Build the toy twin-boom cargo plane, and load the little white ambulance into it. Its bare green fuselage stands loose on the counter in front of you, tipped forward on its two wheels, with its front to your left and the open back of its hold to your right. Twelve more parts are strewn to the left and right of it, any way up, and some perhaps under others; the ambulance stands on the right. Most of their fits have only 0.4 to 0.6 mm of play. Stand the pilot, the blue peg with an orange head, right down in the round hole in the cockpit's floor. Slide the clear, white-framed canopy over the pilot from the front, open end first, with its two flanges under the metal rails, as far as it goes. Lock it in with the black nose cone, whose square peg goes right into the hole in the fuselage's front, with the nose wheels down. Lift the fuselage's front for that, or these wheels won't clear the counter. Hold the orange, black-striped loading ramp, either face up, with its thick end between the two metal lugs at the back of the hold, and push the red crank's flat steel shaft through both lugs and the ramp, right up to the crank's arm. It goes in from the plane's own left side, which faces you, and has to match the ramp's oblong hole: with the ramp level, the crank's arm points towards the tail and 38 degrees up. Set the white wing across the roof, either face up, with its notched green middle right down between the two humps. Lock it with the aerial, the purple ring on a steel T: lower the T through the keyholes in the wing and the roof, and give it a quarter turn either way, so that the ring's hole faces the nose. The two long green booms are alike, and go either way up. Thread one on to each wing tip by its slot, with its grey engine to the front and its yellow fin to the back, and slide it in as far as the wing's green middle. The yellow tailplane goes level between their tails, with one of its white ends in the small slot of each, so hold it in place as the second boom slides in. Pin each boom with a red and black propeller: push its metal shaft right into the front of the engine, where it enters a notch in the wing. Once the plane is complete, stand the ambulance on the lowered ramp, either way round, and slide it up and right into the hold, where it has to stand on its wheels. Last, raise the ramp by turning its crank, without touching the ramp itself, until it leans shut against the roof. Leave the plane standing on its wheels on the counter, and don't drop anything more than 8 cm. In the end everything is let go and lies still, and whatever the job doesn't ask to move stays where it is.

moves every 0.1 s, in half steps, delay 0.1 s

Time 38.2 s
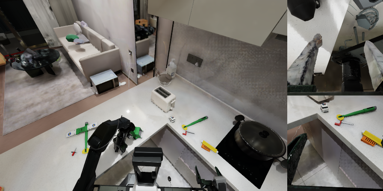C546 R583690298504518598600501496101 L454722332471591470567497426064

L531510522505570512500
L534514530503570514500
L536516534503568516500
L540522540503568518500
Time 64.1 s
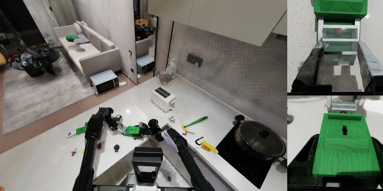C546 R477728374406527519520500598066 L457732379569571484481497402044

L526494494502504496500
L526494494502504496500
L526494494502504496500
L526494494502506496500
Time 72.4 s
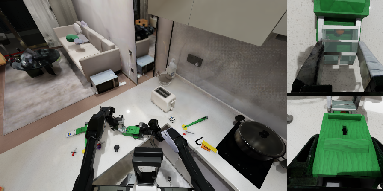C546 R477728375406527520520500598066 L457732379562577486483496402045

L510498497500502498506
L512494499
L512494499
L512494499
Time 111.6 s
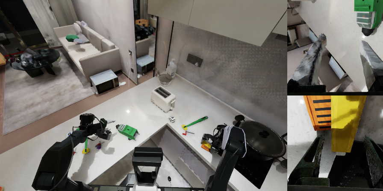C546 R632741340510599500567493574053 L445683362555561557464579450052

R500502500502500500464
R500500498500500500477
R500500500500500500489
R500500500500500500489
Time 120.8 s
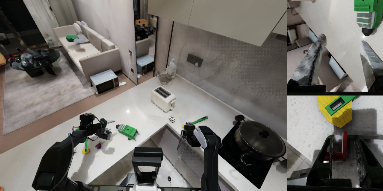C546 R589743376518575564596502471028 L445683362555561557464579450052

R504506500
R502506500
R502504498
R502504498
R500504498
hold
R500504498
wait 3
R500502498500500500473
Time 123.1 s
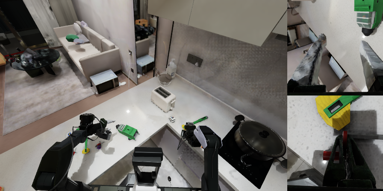C546 R589743376518575564596502471005 L445683362555561557464579450052

R446462507502474500497
R409466515504458500497
R383470521504446500497
R367478522502440500497
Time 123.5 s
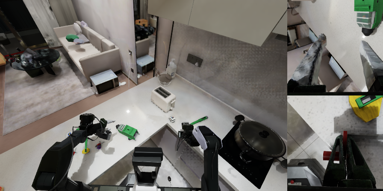C546 R577742375504578562600501493004 L445683362555561557464579450052

R363478524504438500497
R361480524506438502497
R361484520504438502497
R363486520502438500497
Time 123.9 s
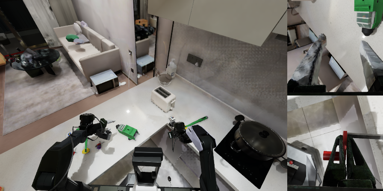C546 R552741376477579557593501536004 L445683362555561557464579450052

R363486520502438500497
R361488520502438500497
R361490518500438500497
R369494518500442502497
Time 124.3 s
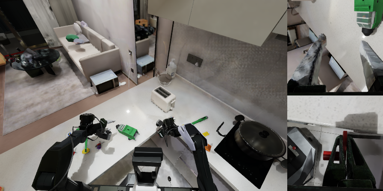C546 R527740377456581539569502573004 L445683362555561557464579450052

R377496517500446502497
R407506516502460500497
R429512514502472500497
R459518510502486500497
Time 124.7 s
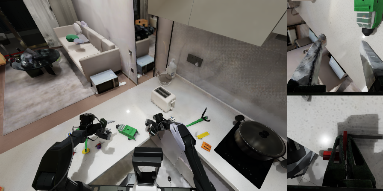C546 R507740379446581521541504591004 L445683362555561557464579450052

R479520513504496502497
R492514508
R498510506
R502510502
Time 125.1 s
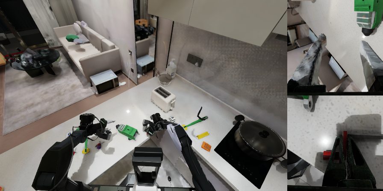C546 R503742380443580520537503593005 L445683362555561557464579450052

R502508502
R502508500
R504508500
R502508502
R502508500
R502508500
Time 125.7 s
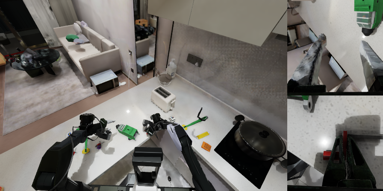C546 R503742380443580520537503593005 L445683362555561557464579450052

R502508500
R504508500
R502506500
R502508500
R502506498
R502506500
R502506500
R502506498
R502506498498500498514 L508504504496492496495
R502506498498500498513 L518506505492486494495
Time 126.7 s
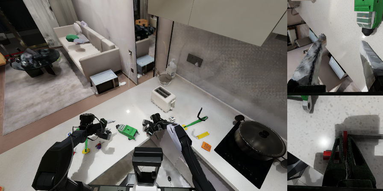C546 R503742380443580521537502593006 L445683362555561558466579449051

R508500498498500498510 L549512507483472487495
R516494499 L570520506475460481495
R524476495 L591532507471456476495
R534458492 L599542506468452474495
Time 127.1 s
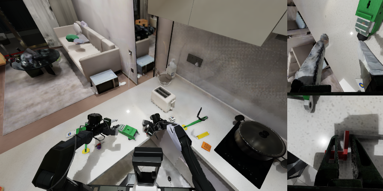C546 R503742380444580520536502593016 L452685365545563563490574433044

R537432486504504500500 L601556506467452476495
R535406484512504503500 L603560506467452476495
R533376474520506507500 L603570506465450478495
R532352468529506510500 L600578504465450478495
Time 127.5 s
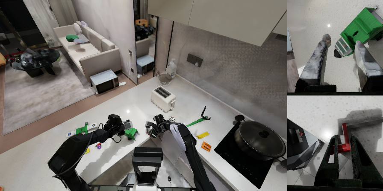C546 R511739373448584518538504593016 L469694367532570564533555423038

R538342458533506510500 L601588506465450478500
R541338455535506510500 L599596506465450478500
R541338453535508510500 L597604506465450478500
R543338453535508510500 L595610506465450478500
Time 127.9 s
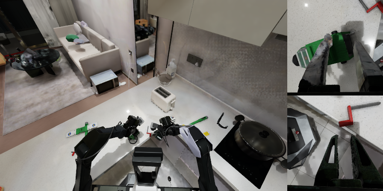C546 R520722363449581530542493591016 L486709369522580556570527434034

R541342449533506510500 L586610505469454482500
R543344447533506510500 L578608503471458484500
R541352447533506510500 L556580501479472489500
R539358448531506510500 L538554500488486493500
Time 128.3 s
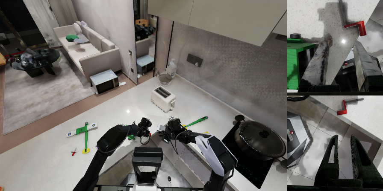C546 R529703353451576543546481587016 L501728371517587546591505458034

R526386460527504510500 L518524497494494496500
R517410475523502511500 L510508497
R505440490515500509500 L506504496
R500456498510498507500 L506504496
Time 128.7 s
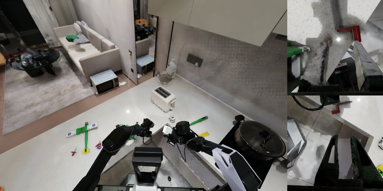C546 R534690346451570551549473583016 L504732371516588544593501463034

R498466500508498506500 L504504496
R498468502508500506500 L504504496
R496468502508500506500 L502504496
R496468502508500508500
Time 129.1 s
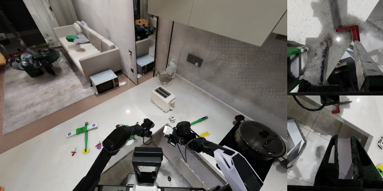C546 R534689345451570552549473583016 L505732371517589543593501463034

R496474502506498506500
R498484502
R500492502
hold
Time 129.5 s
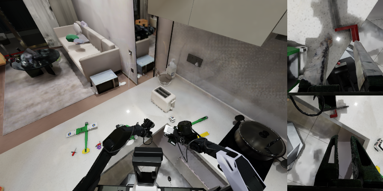C546 R534686346449568553549472582016 L505732371517589543593501462034

hold
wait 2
L506500496504496502500
L510502491508490504500
L527502478516482505500
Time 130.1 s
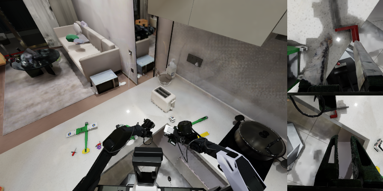C546 R534686346449567553549472583016 L505732370515588545594502465034

L540504470520476505500
L540506468516484505500
L529506476510492503500
L512500491506496502500
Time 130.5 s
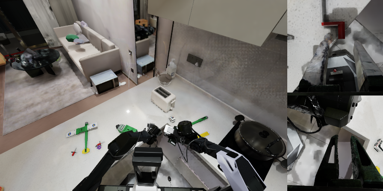C546 R534686346449567553549472583016 L511733365506583556597508478034

hold
L498498502
L498498502
L498498502
hold
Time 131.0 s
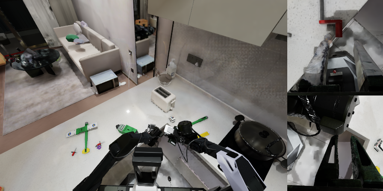C546 R534686346449567553549472583016 L512733365505582557598509480034

hold
L496506508
L495516514502498500500
L495532518504500500500
L493548522
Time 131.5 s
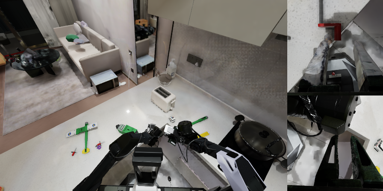C546 R534686346449567553549472583016 L513734366506580559598507480034

L495548522500500500500
L497538524
L499524518
L499514514
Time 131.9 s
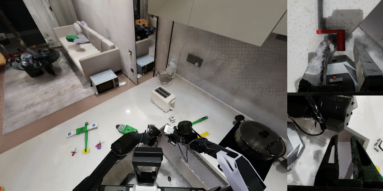C546 R534686346449567553549472583016 L512742370505580560598508480034

L500508506
L500506504
L498504502
L498504502
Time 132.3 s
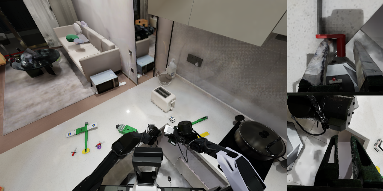C546 R534686346449567553549472583016 L512742371506580560598508480034

L498504502
L498504500
hold
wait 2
L498502500500500500466
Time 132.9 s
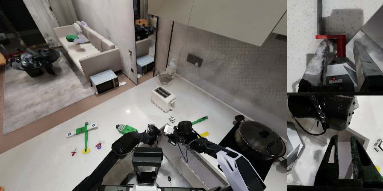C546 R534686346449567553549472583016 L512743371506580560598508480034

L498500500500500500466
L498502500500500502479
L492502500500498504489
L492502500500498504489
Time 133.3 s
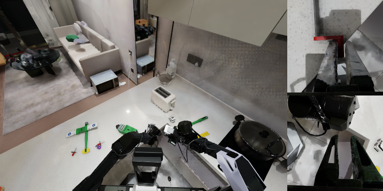C546 R534686346449567553549472583016 L513742372507580560598506480012

L498504500500500500489
hold
hold
hold
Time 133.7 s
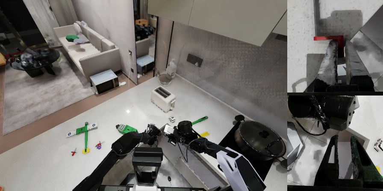C546 R534686346449567553549472583016 L513742372506579560598507480012

hold
R508504500496506502540 L498494496
R518508499490512505540 L498484494
R542518498477528509540 L485460481498500498490
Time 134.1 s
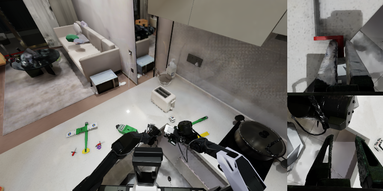C546 R535686346449567554551473582039 L512742371506580560598507480012

R562532494465542514528 L478436471500502492490
R578540495459552516516 L463414452501504486490
R582546495455554519506 L452398441501506480490
R584546495457556521500 L438402428499506476490
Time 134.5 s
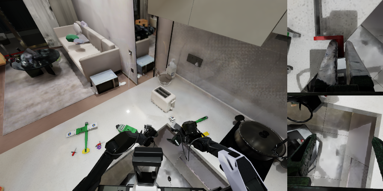C546 R545691345456574550574499567076 L504735364508582557598505479012

R586546495457560519500 L431406426498506474490
R586546495457560519500 L425412420498506474490
R582544497459560520500 L423414420498508472490
R582544497461562522500 L423424418498510466490
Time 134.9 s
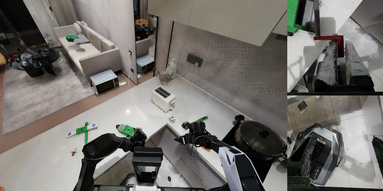C546 R560699343463582544592526529076 L490721349522582553596490474012

R582544497463562522500 L421432419496512462490
R582544497463562522500 L428464428493514456490
R582546495463562522500 L434486438493514450490
R582546495463562522500 L454526465493512456490
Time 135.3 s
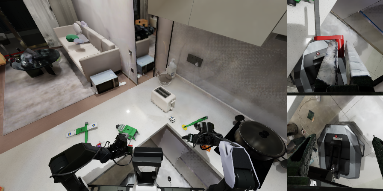C546 R574706343466586538589543482076 L476713333549575544587463466012

R580546495463564522500 L471550486492508462490
R578546495465564524500 L496570506492506470490
R578546495465564524500 L505582514493506478490
R578548493465564526500 L513578519495506484490
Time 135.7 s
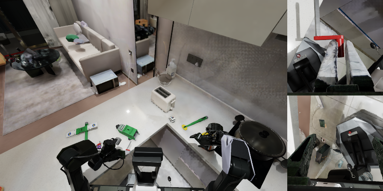C546 R589713342467589533563546438076 L473722331570562536572441463012

R578548495467564526500 L515572519495504490490
R578548493467566526500 L515546515498502494490
R576548494469566526500 L511524511
R576548492470564528500 L511500511504502496490
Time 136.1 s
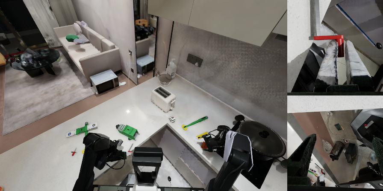C546 R602720342466589530521538410076 L474735333573560532568436465012

R576548492470564528500 L509492510506502496490
R576548492470566528500 L508490508506502496490
R574548492472564528500 L508490506
R570546492474560528500 L508490506
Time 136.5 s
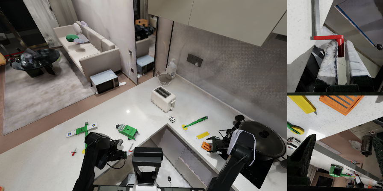C546 R616726341463588529473520406076 L474736334574559532568435465011

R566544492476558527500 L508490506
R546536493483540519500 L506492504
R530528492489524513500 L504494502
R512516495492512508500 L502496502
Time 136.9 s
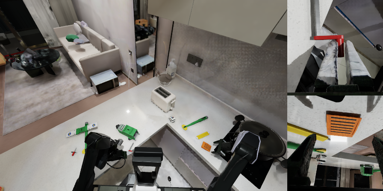C546 R627733340460586531442502419076 L475736334574559533567435464011

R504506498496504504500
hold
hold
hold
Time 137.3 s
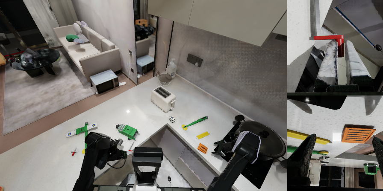C546 R628734340459586530439499420076 L475735334574558533567435463011

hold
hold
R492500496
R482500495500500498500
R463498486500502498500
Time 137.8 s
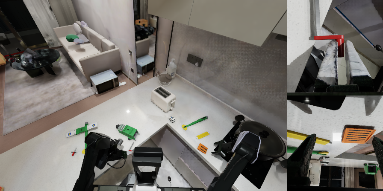C546 R628734340459586530439499421076 L475735334574558533567435463011

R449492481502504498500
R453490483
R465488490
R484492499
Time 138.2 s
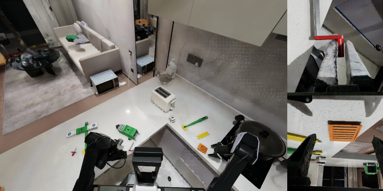C546 R620734336460586531437498423076 L475735335574558533567435463011

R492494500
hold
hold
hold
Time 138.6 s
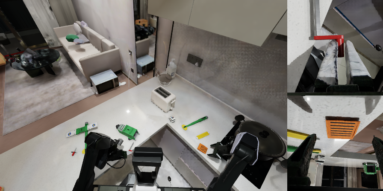C546 R619733336460586532437499422076 L475735335574558533567435463011

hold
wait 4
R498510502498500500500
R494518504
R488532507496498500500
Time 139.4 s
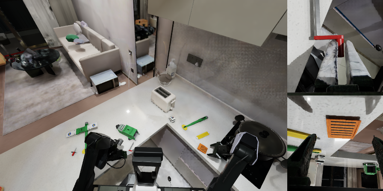C546 R619733337461586532437500422076 L475735335574558533567435463011

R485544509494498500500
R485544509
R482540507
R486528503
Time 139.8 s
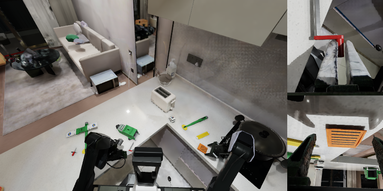C546 R616740339461587530437499422076 L475735335574558533567435463011

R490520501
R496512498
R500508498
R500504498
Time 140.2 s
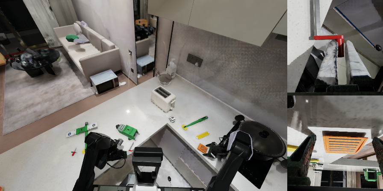C546 R615742340461587530438499422076 L475735335574558533567435463011

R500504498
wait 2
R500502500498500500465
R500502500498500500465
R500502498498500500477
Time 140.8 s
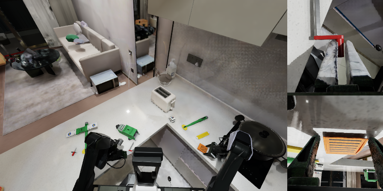C546 R615743340461587530438499422059 L475735335574558533567435463011

R498502496498500502489
R498502498500500502489
R500502498500500500489
hold
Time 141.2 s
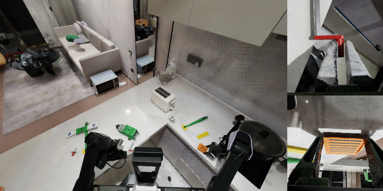C546 R615743340461587530438499422053 L475735335574558533567435463011

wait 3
R498492500
R498484502
R474474506
R453466513502496498490
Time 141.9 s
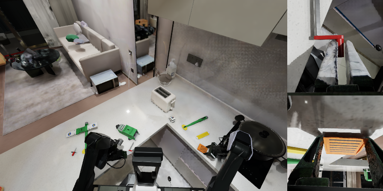C546 R614742339460587528437496422053 L475735335574558533567435463011

R415468521506492498490
R392474530508490496490
R370480530508488498490
R364482530508486498490
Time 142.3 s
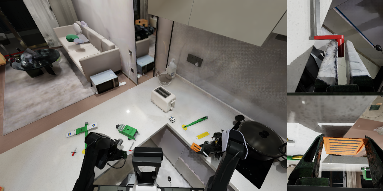C546 R598740341460588526438495422053 L475735335574558533567435463011

R364484530508484498490
R362484530508484500490
R360486530508486500490
R359488528506486500490
